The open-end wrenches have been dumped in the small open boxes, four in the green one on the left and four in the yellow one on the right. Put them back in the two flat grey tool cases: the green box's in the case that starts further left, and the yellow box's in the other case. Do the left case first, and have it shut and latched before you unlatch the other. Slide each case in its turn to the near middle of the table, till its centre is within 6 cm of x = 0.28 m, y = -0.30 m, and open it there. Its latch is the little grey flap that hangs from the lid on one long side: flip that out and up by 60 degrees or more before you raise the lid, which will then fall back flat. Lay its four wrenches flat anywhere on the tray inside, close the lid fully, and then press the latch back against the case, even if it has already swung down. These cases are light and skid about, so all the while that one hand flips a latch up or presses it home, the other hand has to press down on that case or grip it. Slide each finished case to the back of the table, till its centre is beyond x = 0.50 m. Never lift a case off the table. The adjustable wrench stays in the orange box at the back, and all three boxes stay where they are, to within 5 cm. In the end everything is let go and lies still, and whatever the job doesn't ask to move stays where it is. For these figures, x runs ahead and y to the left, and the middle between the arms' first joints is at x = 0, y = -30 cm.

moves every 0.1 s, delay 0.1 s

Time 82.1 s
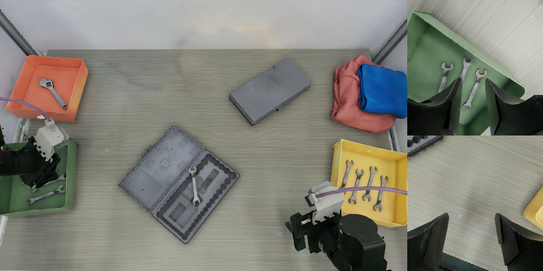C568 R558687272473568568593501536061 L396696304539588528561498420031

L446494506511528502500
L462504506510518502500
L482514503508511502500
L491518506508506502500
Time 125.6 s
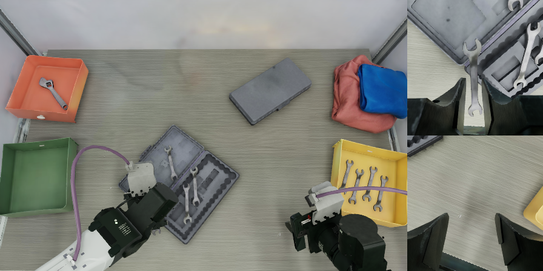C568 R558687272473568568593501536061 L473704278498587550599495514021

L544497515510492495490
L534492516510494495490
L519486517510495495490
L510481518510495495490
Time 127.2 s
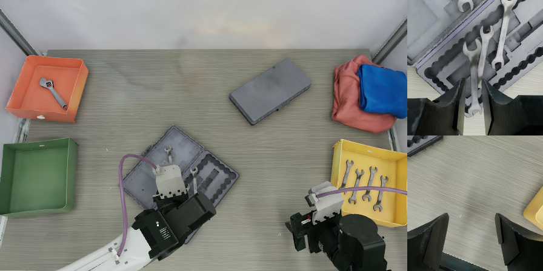C568 R558687272473568568593501536061 L486704281498582557598489519021

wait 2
L499506498498501503490
L499512496496501506490
L500519496495501507490
L500528495493502509490
L496530492493502509490
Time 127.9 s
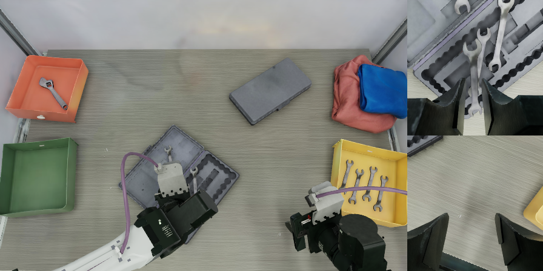C568 R558687272473568568593501536061 L487705282496583556598491519021

L496526492495501507490
L497516493497501504490
L498511494497501503490
L497511494497501503490
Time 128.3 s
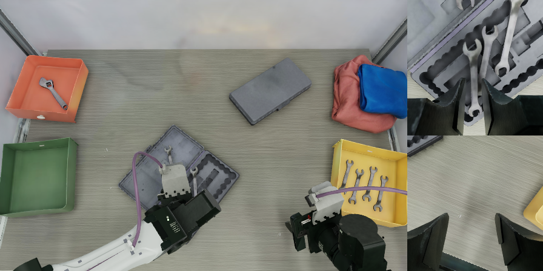C568 R558687272473568568593501536061 L487709281494584554598495519021

L497511493497501504490
L497511493497501504490
L497511493497501504490
L496510494497501503490
L497508495498501503490
L497507495498501502490
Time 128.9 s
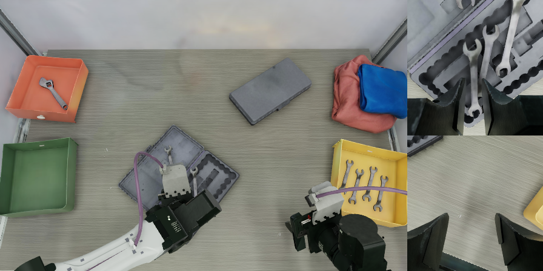C568 R558687272473568568593501536061 L486710281493584554598496519021

L497507495498501502490
L497507495498501502490
L497507495498501502490
L497507495
L497507495
L497507495
L497507495
L497507495
L497507495
L497507495498501502514
L497507495498501502511
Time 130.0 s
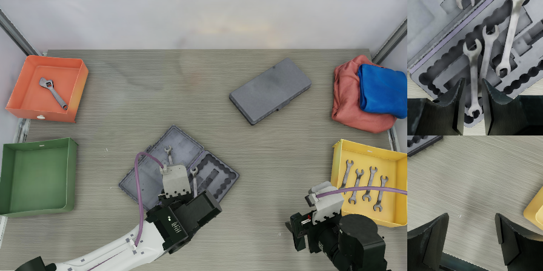C568 R558687272473568568593501536061 L486710281493584554598496519021

L497507495498501502510
L498506495
L498506495
L498506495497501500500
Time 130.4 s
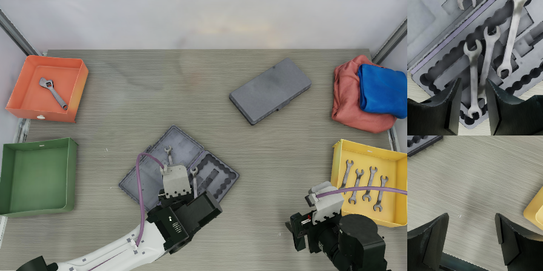C568 R558687272473568568593501536061 L486710281492583555598497519031

R491499507501500500500 L498499495498501498500
R482497514502500500500 L498492495500501497500
R458498526502496501500 L496476494504502493500
R438496535503493501500 L493460492508504490500
R423493544504491502500 L481449478516515495506
R415489549505490503500 L476440468524526499506
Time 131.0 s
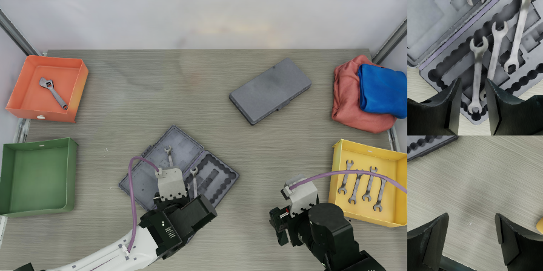C568 R543692277469574560588500547061 L482706278496582557598494516033

R413487551506490504500 L469443459529532503510
R412485550506490505500 L467447460530533505506
R411486548505489505500 L475457472526525503506
R412490545503488503500 L482466482520518501500
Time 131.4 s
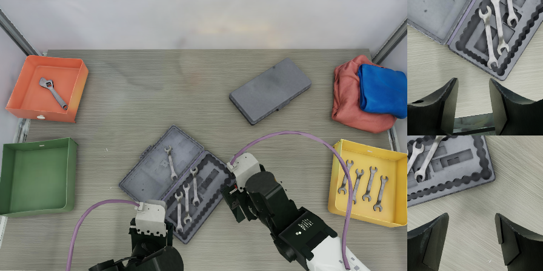C568 R517694291462575554581499558061 L473693262520566573598494479043

R413494542502487502500 L488479494513508502500
R413497539501486501500 L490489500508503503500
R415502536500486500500 L493494503505500503500
R417508532498485499500 L495494503504499501500
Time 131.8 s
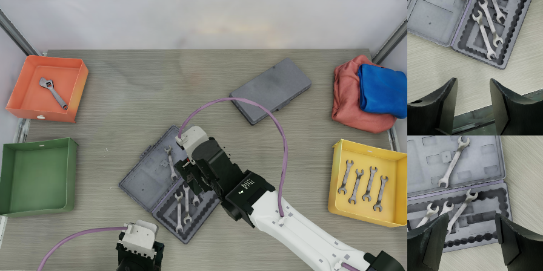C568 R491694307455574551575499566061 L471689259525560576596497471044

R422515528497486498500 L496493503503499500500
R427520524496487498500 L497492503503499499500
R443517516497489498500 L498492503502499498500
R456512509498491499500 L499494502
